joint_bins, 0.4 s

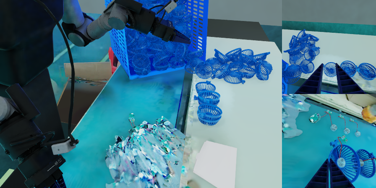R joints 30 -29 18 -130 27 51 -62, 269 -336 52, 72 -26 -65, 3 -92 40, 5. L joints -10 23 -6 -130 -11 66 56, 497 278 266, 93 17 -34, 18 -98 0, 30. Camera 523 -622 599, -19 81 -55, 97 23 0

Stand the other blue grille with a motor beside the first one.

103 176 130 142 157 172 135 0 128 128 128 128 128 128 128 74
